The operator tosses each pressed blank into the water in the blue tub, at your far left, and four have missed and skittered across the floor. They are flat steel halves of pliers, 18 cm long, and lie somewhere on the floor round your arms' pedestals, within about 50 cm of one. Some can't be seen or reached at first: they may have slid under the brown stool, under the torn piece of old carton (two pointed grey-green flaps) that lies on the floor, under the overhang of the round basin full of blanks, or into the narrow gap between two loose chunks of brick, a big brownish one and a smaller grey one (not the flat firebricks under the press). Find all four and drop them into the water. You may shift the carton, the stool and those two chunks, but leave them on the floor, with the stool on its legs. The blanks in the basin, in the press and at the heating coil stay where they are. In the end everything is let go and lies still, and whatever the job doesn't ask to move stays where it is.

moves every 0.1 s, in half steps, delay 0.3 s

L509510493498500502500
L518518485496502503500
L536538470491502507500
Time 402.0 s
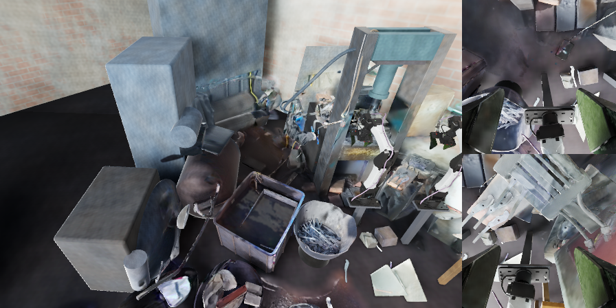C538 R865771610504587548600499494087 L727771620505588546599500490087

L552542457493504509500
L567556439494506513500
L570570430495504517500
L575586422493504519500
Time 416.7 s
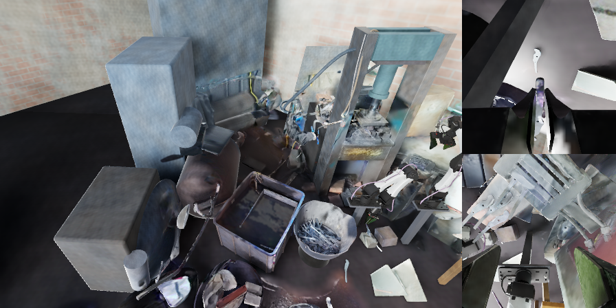C538 R865771610504587548600499494087 L754901548464593489591532472010

L488488552526426512490
L481484560526420514490
L464472566525416516490
L448462567521416519490
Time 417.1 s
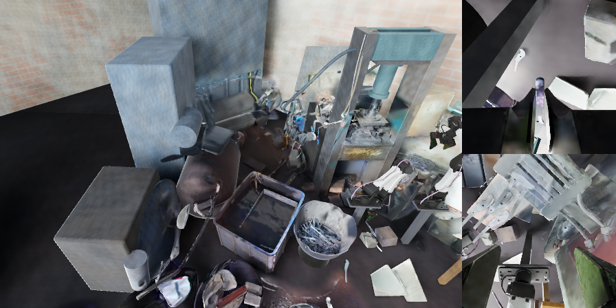C538 R865771610504587548600499494087 L754901555466593487594535506010

L429450564516416522490
L418444557512418522490
L405440551510420523490
L396438545508422523490
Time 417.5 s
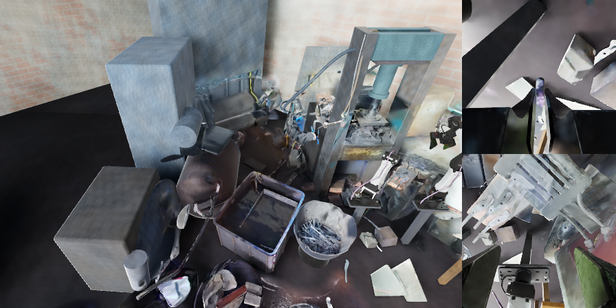C538 R865771610504587548600499494087 L749895567469593483577536553010

L386436538508424523490
L382436535505426521490
L375434528505426521490
L370434522505426521490
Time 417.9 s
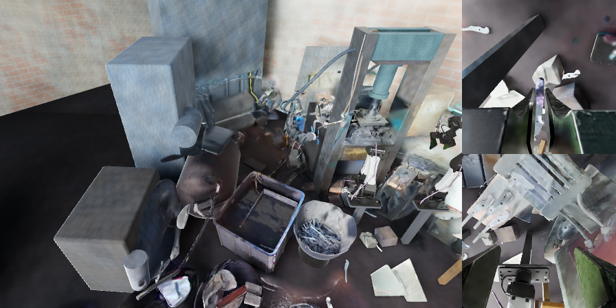C538 R865771610504587548600499494087 L734886578472593476539534585010

L364432523509428521490
L356430526511428521490
L349426515513426520490
L346422510515426520490
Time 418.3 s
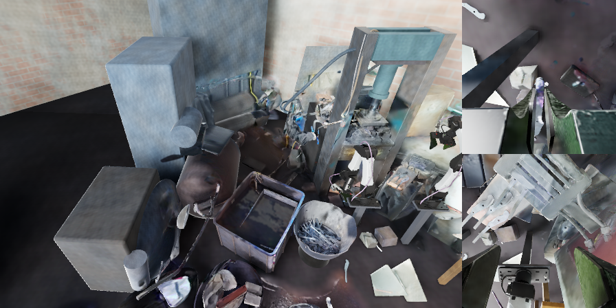C538 R865771610504587548600499494087 L711874582477592470488528595010

L342418498517426520490
L339416495519428519490
L338416487523430519490
L338418485525432518490
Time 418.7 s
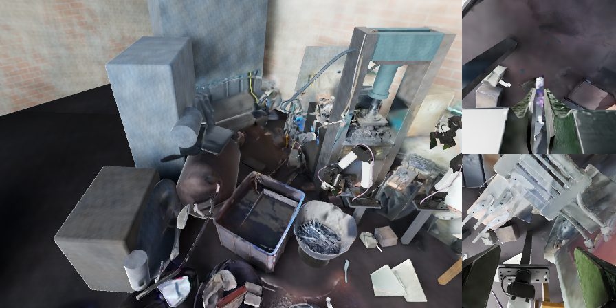C538 R865771610504587548600499494087 L690864583481593470451518586010

L339420479527434520490
L336422477529434520490
L335436467529436518490
L336452459529434516490
